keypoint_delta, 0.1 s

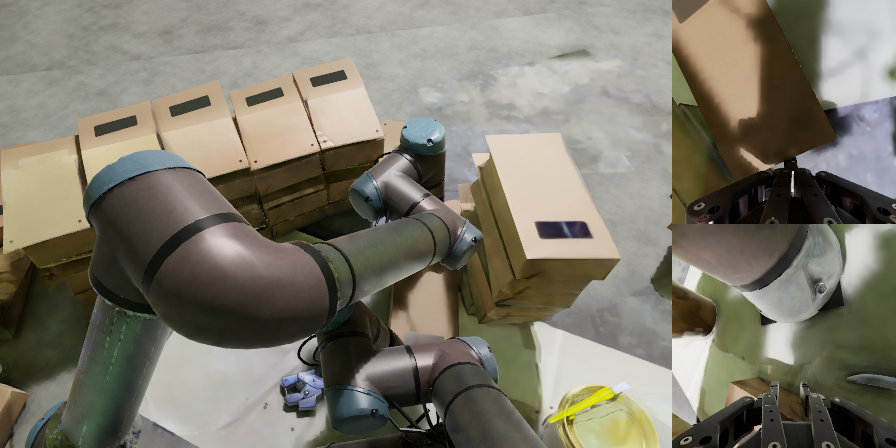R 138 829 249, 50 87 -5, -87 49 -7, 30. L 200 820 538, 18 98 -5, -80 17 58, 1. Camera 871, 0 81 58, 100 0 0

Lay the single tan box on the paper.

R500498502504499501496503501 L500500500504499497496500503
